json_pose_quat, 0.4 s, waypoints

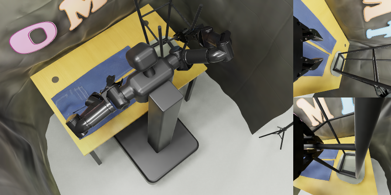R 210 -390 427, 64 27 -71, -76 8 -65, 14. L 259 82 261, 45 -78 -43, -87 -50 0, 55. Camera -658 515 2400, 29 -22 -93, -60 -80 0
{"right": {"position": [0.210, -0.390, 0.427], "rotation": [0.348, -0.664, 0.645, -0.146], "gripper": 0.014}, "left": {"position": [0.259, 0.082, 0.261], "rotation": [0.269, 0.732, -0.421, 0.463], "gripper": 0.055}}

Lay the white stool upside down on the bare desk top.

{"right": {"position": [0.201, -0.389, 0.423], "rotation": [0.349, -0.661, 0.647, -0.147], "gripper": 0.012}, "left": {"position": [0.258, 0.082, 0.261], "rotation": [0.270, 0.731, -0.421, 0.464], "gripper": 0.056}}
